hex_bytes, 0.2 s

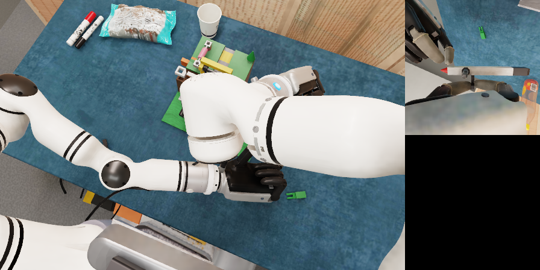R 188 496 180, 42 73 -55, 35 43 83, 4, tips -4 82 121, -1 112 127, -9 86 77, -27 86 72, -46 90 69. L 151 505 138, 60 -41 69, 77 53 -36, 18, tips -2 74 133, 0 118 140, 10 86 85, 28 87 81, 46 93 78. Camera 767, 0 95 30, 100 0 0

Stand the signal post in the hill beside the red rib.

800800800800800800FFF8008008008008008008008008008008008008008008008008008438198157F3BAE800800800800800800800800800800800800800800800
